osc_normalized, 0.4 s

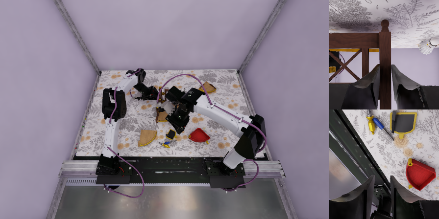R 171 -49 162, -10 30 -95, 84 -48 -24, 26. L 429 64 80, -14 -62 -77, 98 -21 -1, 18. Camera -121 10 858, 51 2 -86, 1 -100 -2

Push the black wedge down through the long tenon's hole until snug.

[0.042, 0.208, -0.228, -0.194, -0.030, 0.031, 0.38, 0.000, 0.000, 0.000, 0.000, 0.000, 0.000, 1.00]
